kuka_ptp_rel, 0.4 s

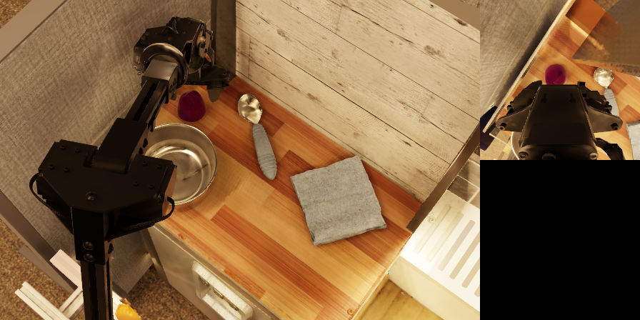R joints 28 25 4 5 54 -12, 350 183 67, 12 8 -99, 60 -80 0, 44. Camera 29 -156 843, 33 26 -91, 63 -78 0

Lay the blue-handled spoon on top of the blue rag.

PTP_REL {A1 -7.99, A2 -0.77, A3 1.50, A4 -0.16, A5 2.89, A6 -15.72}
GRIP(37.8)
